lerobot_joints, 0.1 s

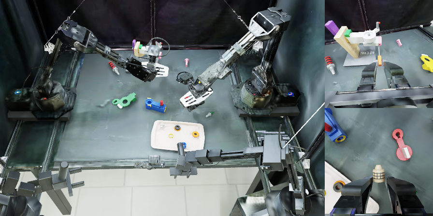R joints 20 1 42 -21 45 93, -62 -171 53, 21 15 -97, 54 -84 -1, 20. L joints -2 31 7 72 64 -120, 164 -8 96, 84 -19 -50, -23 -97 -1, 9. Camera -883 -16 1017, 65 -2 -76, -2 -100 0
{"right_j1.pos": 20.1, "right_j2.pos": 0.7, "right_j3.pos": 41.6, "right_j4.pos": -20.9, "right_j5.pos": 44.8, "right_j6.pos": 93.2, "right_grip.pos": 33, "left_j1.pos": -1.6, "left_j2.pos": 30.8, "left_j3.pos": 7.5, "left_j4.pos": 71.5, "left_j5.pos": 64.1, "left_j6.pos": -119.9, "left_grip.pos": 15}

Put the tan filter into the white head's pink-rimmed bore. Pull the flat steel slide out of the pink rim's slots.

{"right_j1.pos": 20.1, "right_j2.pos": 1.3, "right_j3.pos": 41.2, "right_j4.pos": -21.4, "right_j5.pos": 45.1, "right_j6.pos": 93.1, "right_grip.pos": 0, "left_j1.pos": -1.9, "left_j2.pos": 30.4, "left_j3.pos": 7.5, "left_j4.pos": 71.8, "left_j5.pos": 64.0, "left_j6.pos": -120.6, "left_grip.pos": 0}
